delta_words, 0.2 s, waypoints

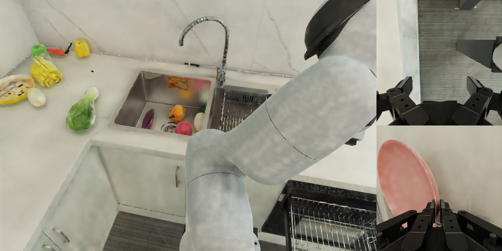R 473 721 635, 10 84 54, -26 55 -80, 7. L -370 464 -181, 2 100 1, 98 -1 -18, 85. Camera 1006, 1 73 68, 100 -1 0

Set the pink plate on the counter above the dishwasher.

R right 30 down 5 near 12 tipaway 2 cw 7 tipleft 1 close 6
